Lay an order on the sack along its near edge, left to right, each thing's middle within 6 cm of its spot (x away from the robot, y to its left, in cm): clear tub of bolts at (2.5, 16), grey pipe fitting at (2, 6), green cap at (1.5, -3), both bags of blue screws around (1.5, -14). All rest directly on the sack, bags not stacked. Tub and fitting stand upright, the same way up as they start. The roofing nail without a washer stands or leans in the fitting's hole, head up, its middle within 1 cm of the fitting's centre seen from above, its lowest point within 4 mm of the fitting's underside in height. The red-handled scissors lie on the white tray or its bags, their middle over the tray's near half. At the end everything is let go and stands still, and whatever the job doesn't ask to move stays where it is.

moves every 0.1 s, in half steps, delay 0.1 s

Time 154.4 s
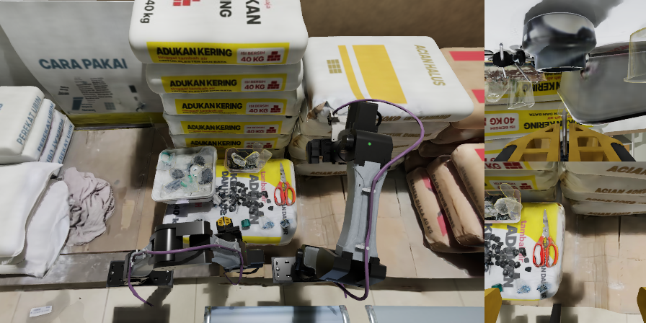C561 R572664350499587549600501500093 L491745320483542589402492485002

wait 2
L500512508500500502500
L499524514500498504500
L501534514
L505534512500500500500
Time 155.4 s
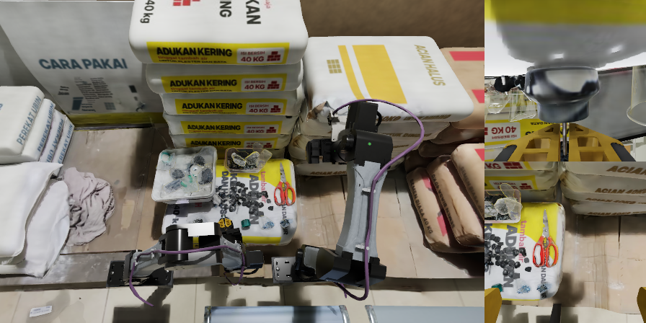C561 R572664350499587549600501500093 L491753321483542589402491485002

L510500506
L510498506
L510498506
L508498506
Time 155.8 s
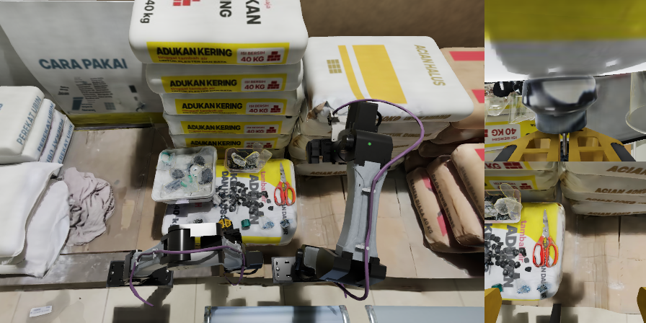C561 R572664350499587549600501500093 L491754321483541589402491485002

L508498506
L508498506
L508498506
L508498506
L508498506
L508498504
L508498504
L506498500
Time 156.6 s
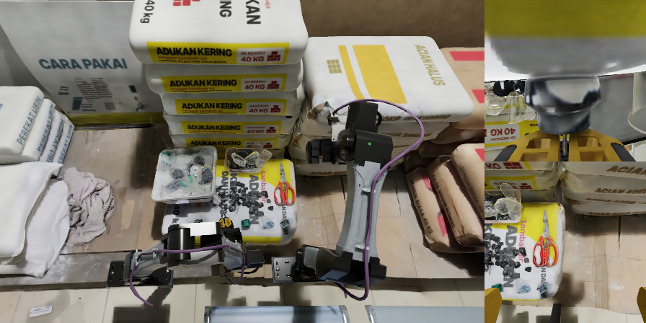C561 R572664350499587549600501500093 L491754321482541589402492484002

hold
hold
hold
hold
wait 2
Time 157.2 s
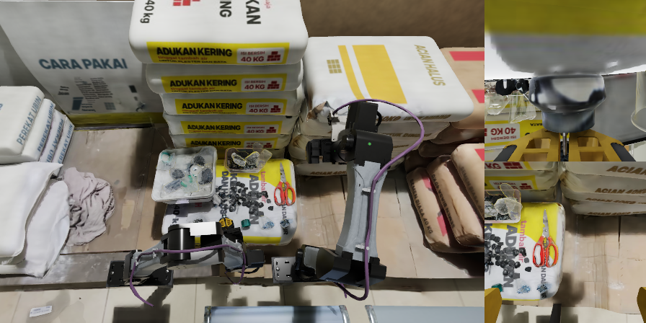C561 R572664350499587549600501500093 L492753321483541589402493484002

hold
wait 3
L496500500
L496500500500500502527
L496500500500500502527
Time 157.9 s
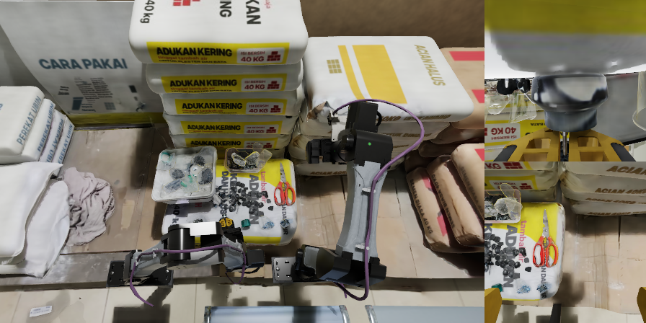C561 R572664350499587549600501500093 L492753321483541589402493484002

L496500500500500502517
L496500500
L496500500
hold
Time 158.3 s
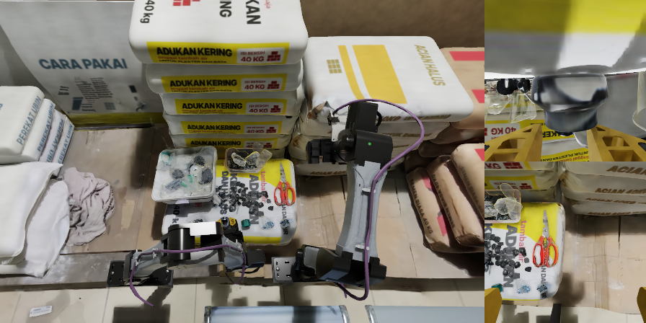C561 R572664350499587549600501500093 L492753321483541589402493484028

L507480480496500498500
L518460461492500496500
L514424461480496495500
L508392464468492492500
L496374494453474486500
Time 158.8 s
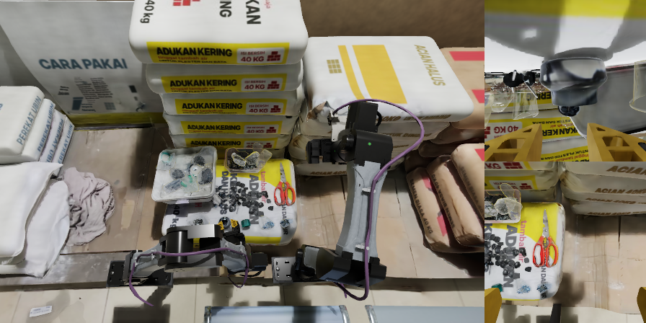C561 R572664350499587549600501500093 L494748318482545587402492484028

L491378518441460483500
L484430543435440485500
L476480549433430487500
L478508545433426483500
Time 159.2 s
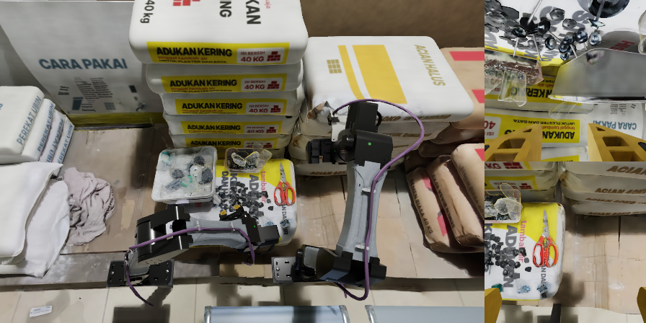C561 R572664350499587549600501500093 L498728326474567569407503462028

L482524541433424479500
L490530540443422471500
L500532542456422468500
L502536544466418466500
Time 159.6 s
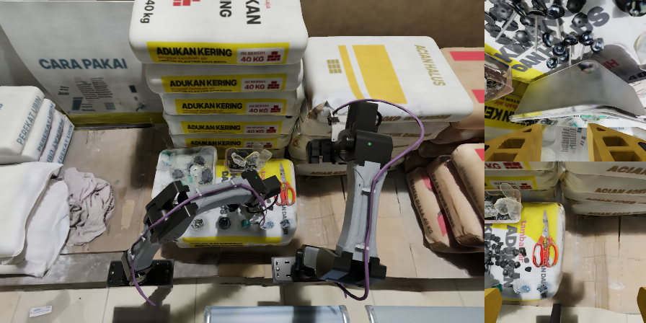C561 R572664350499587549600501500093 L498728342464586536430501428028

L502542546470414466500
L498552550475414471500
L495560552481414475500
L488576531487430489500
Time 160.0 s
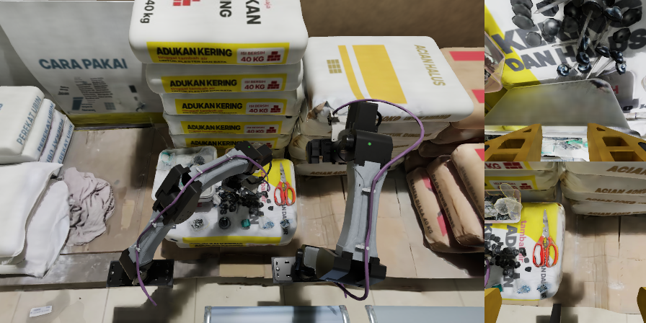C561 R572664350499587549600501500093 L497732358468594514467503406028

L485586511488448501500
L484580493490466509500
L491570490491478512500
L499542488494486506500
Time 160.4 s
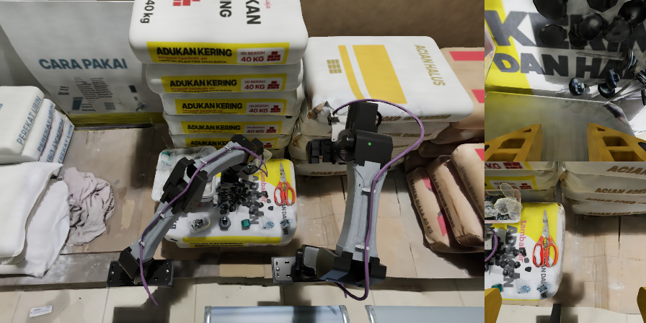C561 R572664350499587549600501500093 L492745365465594502492500400028

L504520490496492502500
L507506488
L509504488
L509504488
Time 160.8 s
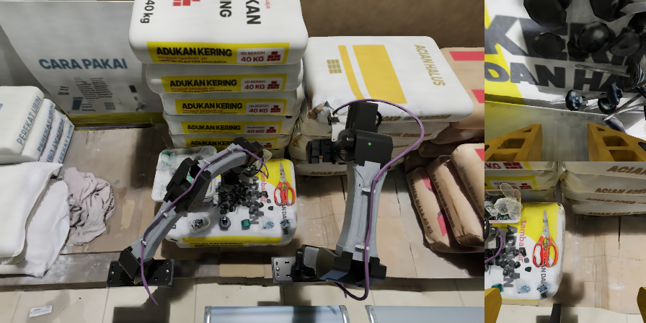C561 R572664350499587549600501500093 L491749365463593500496499400028

L507504488
L507504488
L507504488
L507504488
L507504488
L507504488
L509504488
L506504490
L504504492
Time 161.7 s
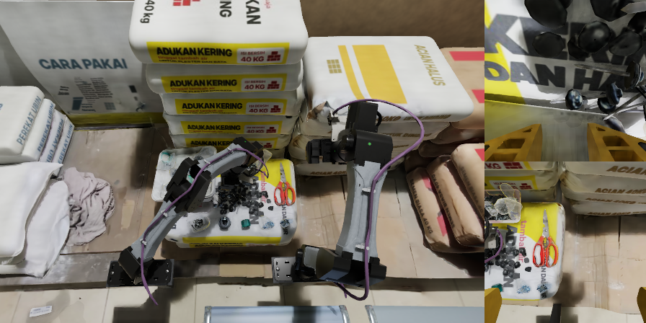C561 R572664350499587549600501500093 L491749365463593500497499400028

L502506492
L502506492
L502506492
L502506494
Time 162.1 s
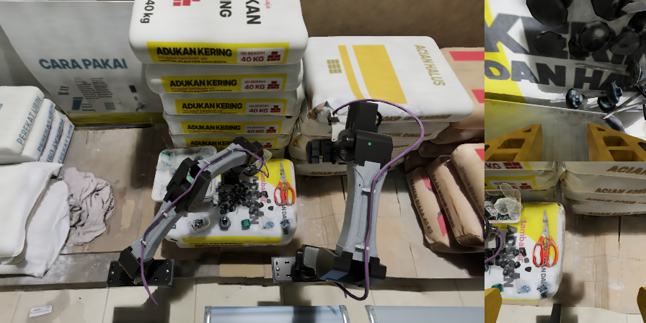C561 R572664350499587549600501500093 L491748365463593500497499400028

L502506494
L502506494
L502506494
L502506494
L502506492
L502506494
L502506494
L504502494498500494500
L506500494501500488500
L502510498503502488500
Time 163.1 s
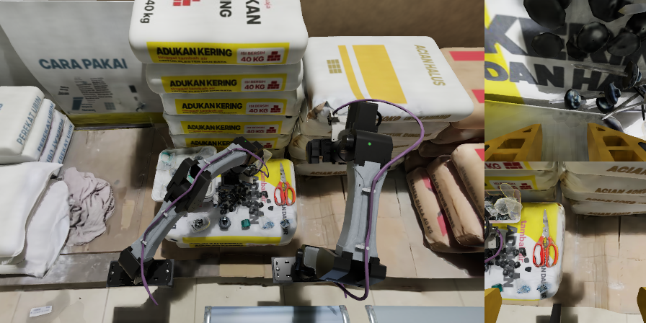C561 R572664350499587549600501500093 L491749364463593499497498400028

L506516508507504488500
L513506519511506485500
L515498523513506485500
L509496518511506489500
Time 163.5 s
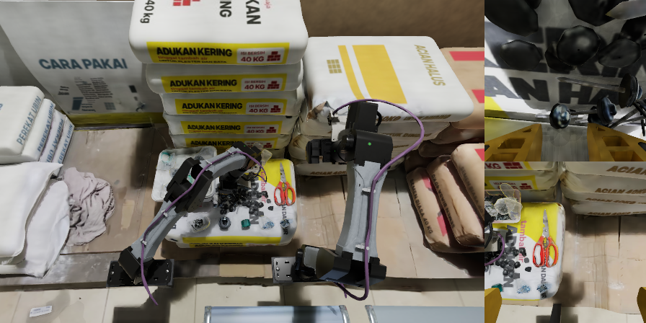C561 R572664350499587549600501500093 L489755362462592497497495400028

L507492518511504489500
L507486518509504488500
L507482516508504490500
L509476518508504490500
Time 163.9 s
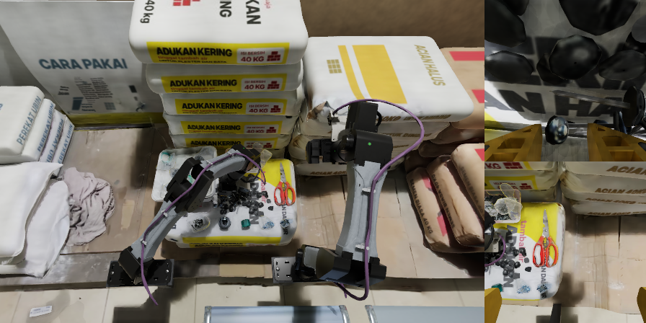C561 R572664350499587549600501500093 L489757361462592497497495400028

L509476518508504490500
L509476518508504490500
L509476518508504490500
L509476518508504490500
L509476518508504490500
L509476516508502490500
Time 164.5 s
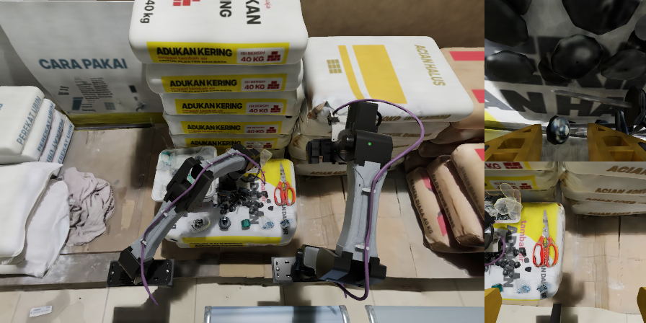C561 R572664350499587549600501500093 L489757362462593497496495400028

L507480514508502492500
L506490508504502494500
hold
hold
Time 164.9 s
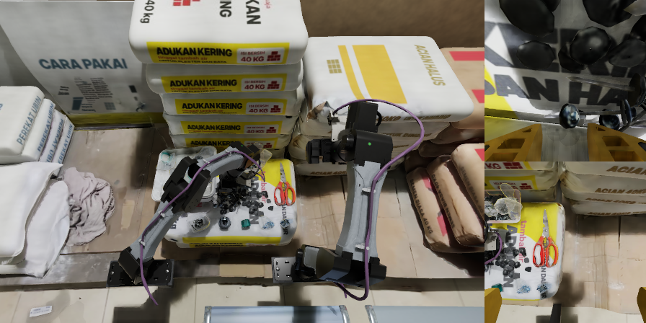C561 R572664350499587549600501500093 L490753363466594501495499400028

hold
hold
hold
hold
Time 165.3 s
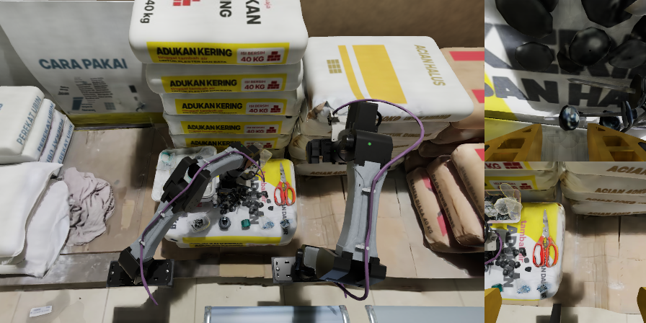C561 R572664350499587549600501500093 L490754363466594501495499400028

hold
hold
L492512498498498502500
L484526497494498506500
L484528497494498506500
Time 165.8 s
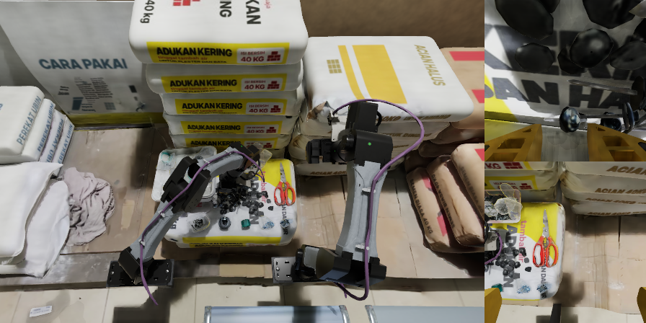C561 R572664350499587549600501500093 L490754363466594501495499400028

L484532495494498506500
L492522494496500504500
L500514494
L500512494
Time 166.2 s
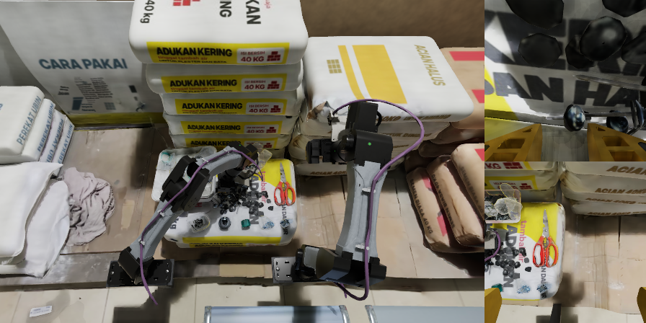C561 R572664350499587549600501500093 L488755364466594500496499400028

L500512494
L500512494
L500512494
L500512494
L500512494
L500512494
L498512494
L494514492496500504500
L493516490496500506500
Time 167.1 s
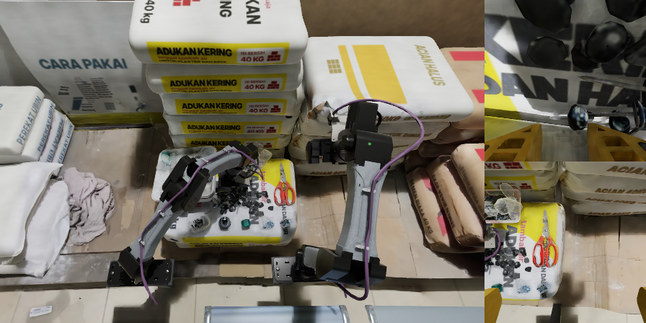C561 R572664350499587549600501500093 L489754365467594501496500400028

L495516488496500506500
L493516490496500506500
L493516490496500506500
L491516490496500506500
L493516490496500506500
L490516492496500506500
L490516492496500506500
L490516492496500506500
L493516490496500506500
L493516490496500506500
L490516492496500506500
L490516492496500506500
L490516492496500506500
L491516490496500506500
L490516492496500506500
L492514492496500504500
L492510492
L492510492
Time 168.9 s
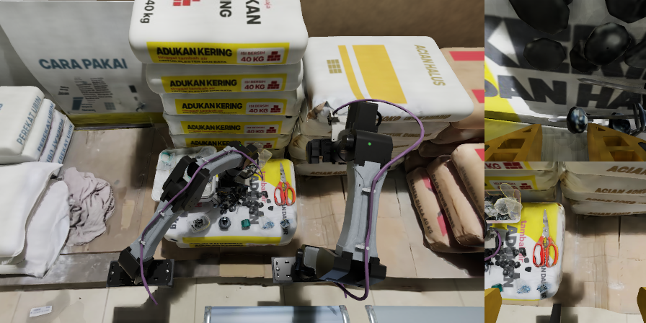C561 R572664350499587549600501500093 L489755365466594501496499400028

L492510492
L489512487494500506500
L485516483492500508500
L483518483492500508500
L483518481492500510500
L489512487494500506500
L494506492496500504500
L494506494
L494506494
L494506494
L494506494
L494506492
L494506492
L494506494
L494506494
L494506494
L496506494
L496506494
L496506494
L496506494
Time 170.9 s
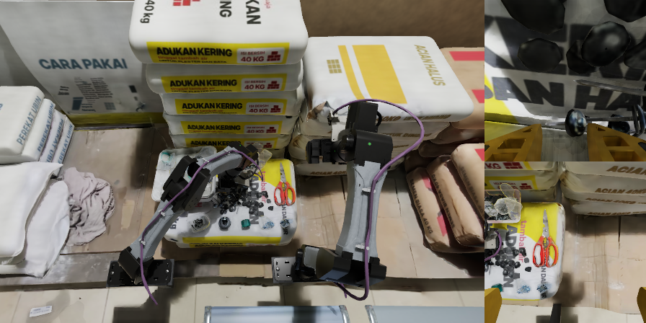C561 R572664350499587549600501500093 L488755364466594500496498400028

L496504496
L496500496
L498498498
hold
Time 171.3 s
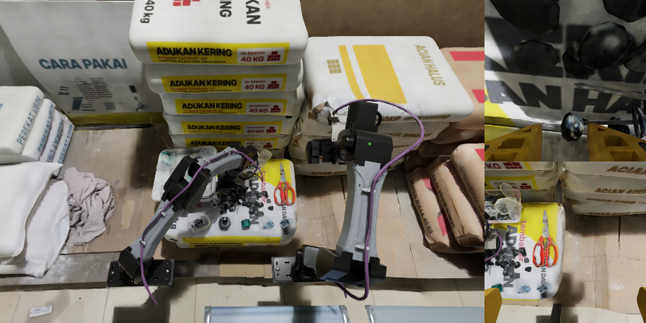C561 R572664350499587549600501500093 L488756364465594499496497400028

L501498488498502502500
L503498480496504504500
L501498480496504506500
L501496480494504506500
L499498484496502504495
L497498490496502504495
L496498494498500502495
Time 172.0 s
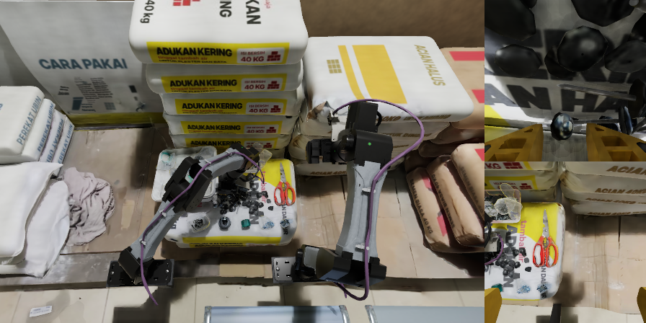C561 R572664350499587549600501500093 L489756362464593498494496400025

L496498494
L496500494
L498500494
L498500494
L496500494
L496500500
L494502506500498500500
L496500506500498500495
L498500504500498500495
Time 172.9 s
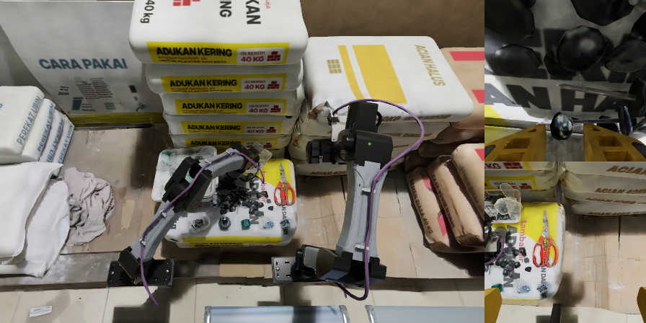C561 R572664350499587549600501500093 L489756362464593498494496400021

L498500502500500500495
L498500502500500500495
L498502502500500500495
L498502502500500500495
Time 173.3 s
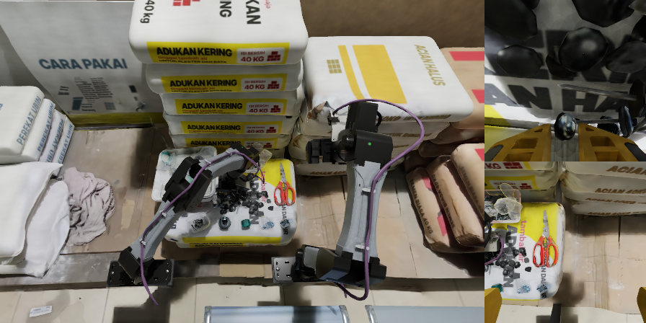C561 R572664350499587549600501500093 L489756362464593498494496400014

L498502502500500500495
L498502502500500500495
L498502502500500500508
hold
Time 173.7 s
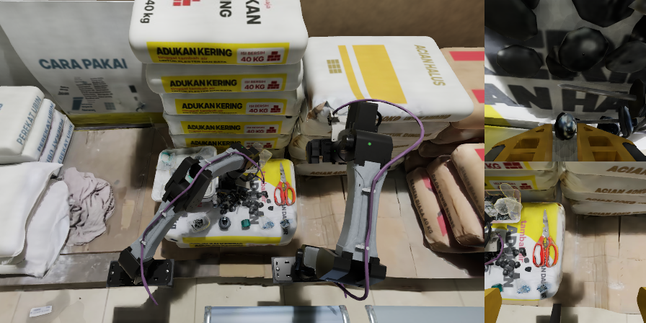C561 R572664350499587549600501500093 L489756362464593498494496400013

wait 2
L513498513506500494500
L527494523510502491500
L535492526513502489500
L541492526515502487500
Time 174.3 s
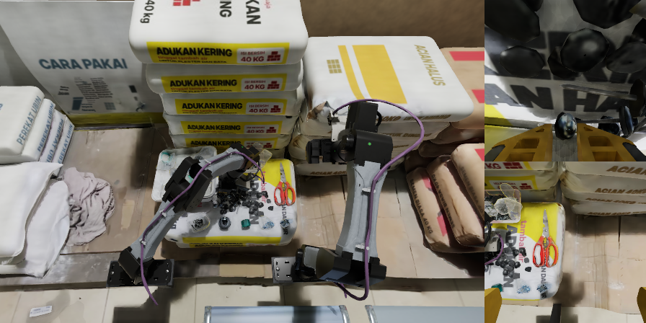C561 R572664350499587549600501500093 L489756363464593499494497400012

L537496520513504489500
L535498516511504489500
L531498516510502491500
L529498513510502491500
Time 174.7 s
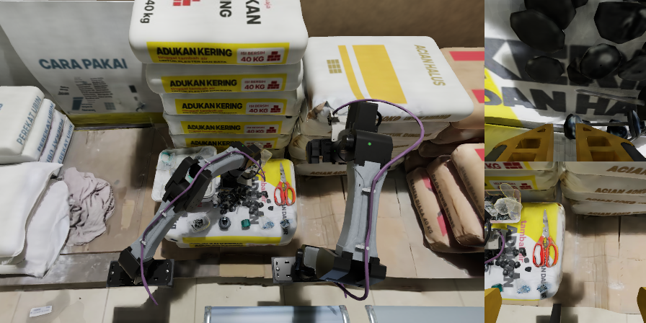C561 R572664350499587549600501500093 L491755365467594502494500400011

L518502503504502496500
L506506490500502500500
L504504490
L504504490
L504504490
L504504490
L506504490
L506504490
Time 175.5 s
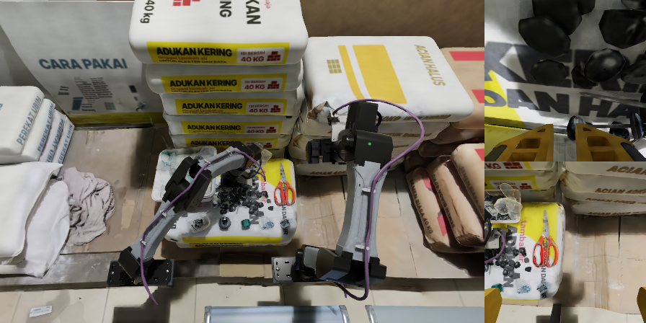C561 R572664350499587549600501500093 L492755365467595502494500400011

L506502492
L504502494
L504502496
L504502496
L504502496
L504502496
L504502496
L504502496
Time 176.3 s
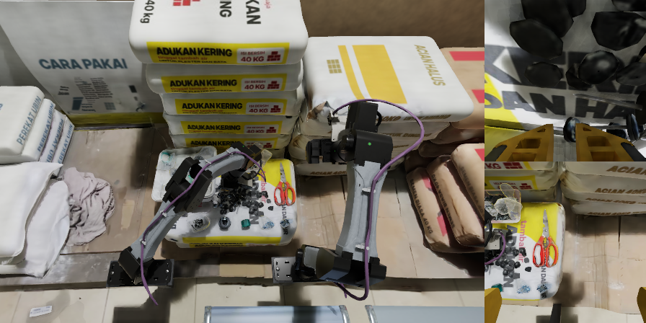C561 R572664350499587549600501500093 L492755365467594502493500400011

L506500498
L508498500
L508498502
L506498504
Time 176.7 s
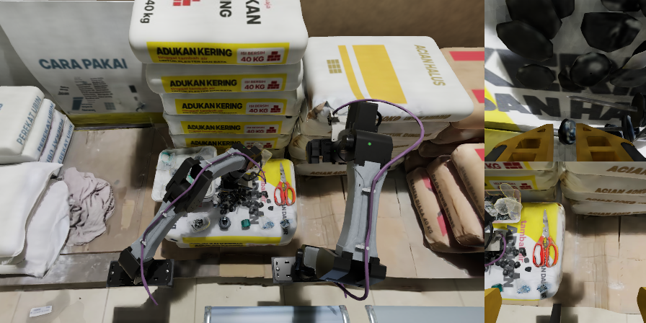C561 R572664350499587549600501500093 L492756364467594502493499400011

L504498504
L504498504
L504498504
L504498504
L504498504
L504496504
L504496504
L486500493496498504514
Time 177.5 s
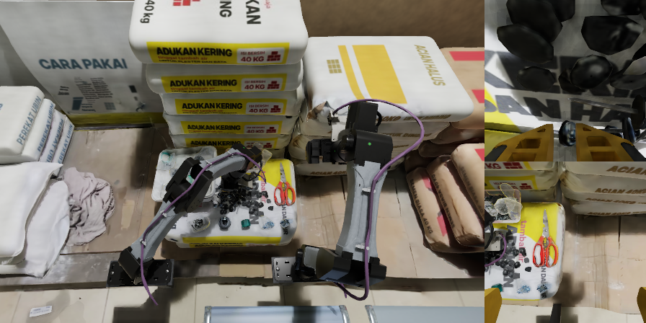C561 R572664350499587549600501500093 L492756364467594502492499400011

L469504482490498509500
L465504480487496511507
L467500482489496511500
L469496486490496509500
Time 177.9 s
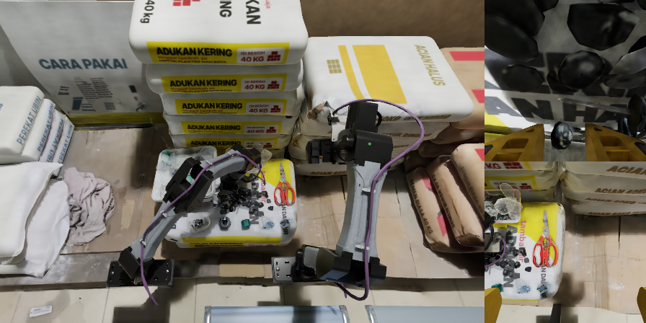C561 R572664350499587549600501500093 L491757362465594500492497400024

L465498488490496509500
L462498490490494509500
L464496492490494509500
L482492499496496504500
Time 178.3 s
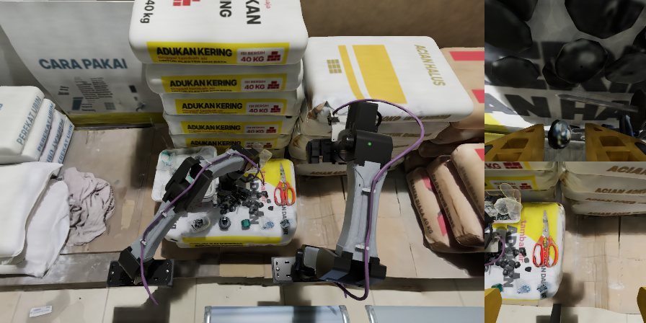C561 R572664350499587549600501500093 L489757362464593499494496400024

L500492504500500500500
L502492502
L502492502
L500492504
L498492504
L498492504
L498492504
L498492504
L500492504
L500492504
L500492502
L500492502
L500492502
L500492502
L500492502
L500492502
L502492502
L500492502
L502492502
L502492502
L502492502
L500492502
L500492502
L500494500
L500494500
L500494500
L500494500500500502488
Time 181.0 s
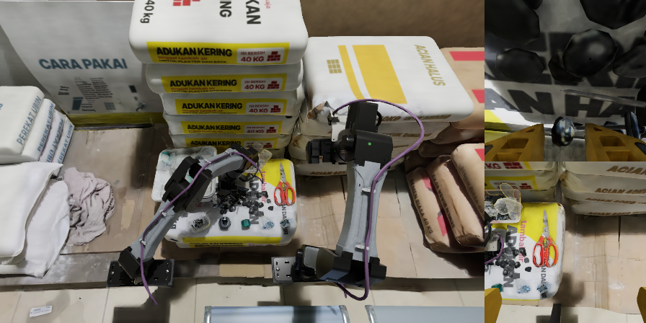C561 R572664350499587549600501500093 L488757363464593498494496400024

L500494500500500502488
L498494500498500502493
L496496498
L496498498
